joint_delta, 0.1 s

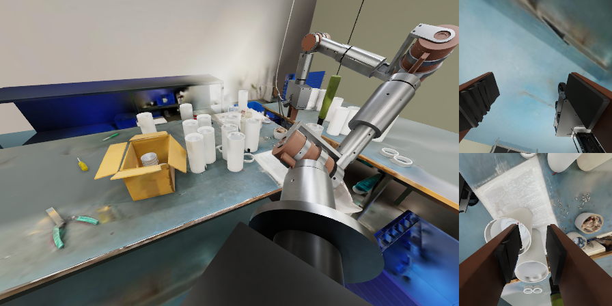R joints 124 49 -122 -80 128 106 -56, 285 -801 237, 1 -2 -100, 59 -80 3, 26. L joints -118 -65 105 -115 -40 130 -44, 579 454 -47, 2 1 -100, 0 -100 -1, 72. Torso joints 310. Base. Head -54 34. Camera 116 -59 514, 48 -67 -57, -81 -58 0

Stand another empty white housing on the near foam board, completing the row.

R415520542481549437591499 E500500
